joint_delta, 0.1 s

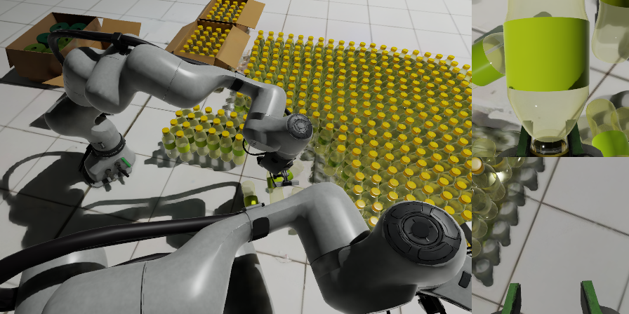R joints -27 -66 -15 -161 -17 124 5, 250 -628 384, 38 -28 -88, -56 -83 2, 52. L joints -75 37 18 -84 6 110 64, 386 -163 160, 17 28 -95, -83 55 2, 30. Camera -87 -467 953, 41 43 -81, 72 -69 0

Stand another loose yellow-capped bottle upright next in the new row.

R500500500500500500500501 L445439536461580409431470
